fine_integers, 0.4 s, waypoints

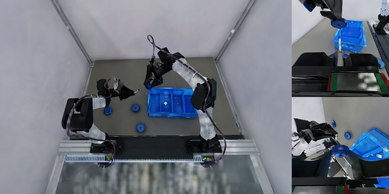R 358 30 194, -10 76 -64, 17 -62 -76, 61. L 327 138 142, 19 -98 -7, -98 -19 -1, 12. Camera -103 19 855, 48 4 -87, 0 -100 -4
35836,2976,19392,-22566,-2480,163,6109,32683,13777,14206,13962,-11631,13132,1162

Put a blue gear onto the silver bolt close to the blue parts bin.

34747,5100,18814,-21903,-2845,627,2052,32668,13774,14207,13960,-11629,13127,0
